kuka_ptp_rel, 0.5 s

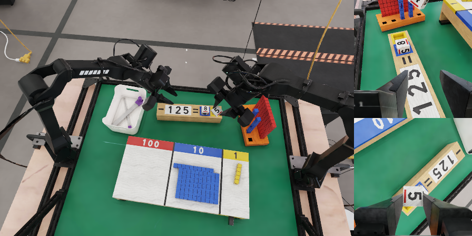R joints -32 99 83 -54 -12 95, 181 -107 163, 2 41 -91, 58 74 34, 30. L joints 47 106 71 -17 47 45, 231 66 137, -22 -82 -54, -97 26 0, 36. Camera -198 21 824, 45 3 -89, 9 -100 2

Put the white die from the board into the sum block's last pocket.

R: PTP_REL {A1 -3.67, A2 2.39, A3 -1.96, A4 3.16, A5 -4.36, A6 10.11}
R: GRIP(0.0)
L: GRIP(35.9)
